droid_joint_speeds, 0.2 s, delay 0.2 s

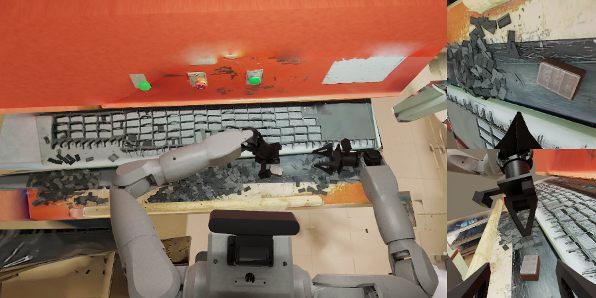R joints -4 -54 14 89 -56 -7 83, 483 -292 203, 0 100 0, 96 0 -26, 61. L joints 58 29 -77 -101 -25 -27 54, 481 -148 170, -9 -62 -78, 6 78 -62, 0. Camera 45 56 1351, 38 1 -93, 3 -100 0

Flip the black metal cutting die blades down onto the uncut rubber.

[0.00, 0.00, 0.00, 0.00, 0.00, 0.00, 0.00, 0.31, 0.06, -0.06, -0.06, -0.01, -0.02, 0.06, 0.27, 0.54]
